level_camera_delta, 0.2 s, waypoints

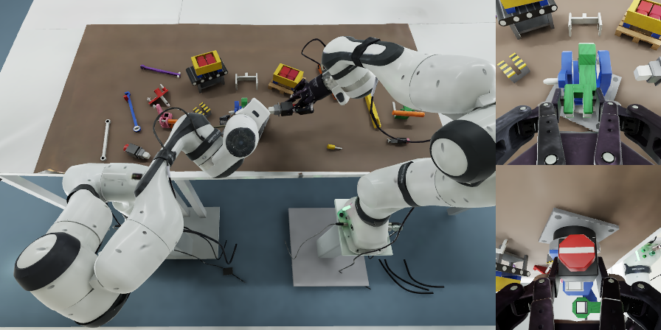R 137 853 632, -70 72 -4, 5 0 -100, 39. L -36 806 558, -2 71 70, 100 1 2, 40. Camera 982, -2 91 42, 100 2 0

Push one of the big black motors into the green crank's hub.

R481492506499502501461 L504494501502499499460
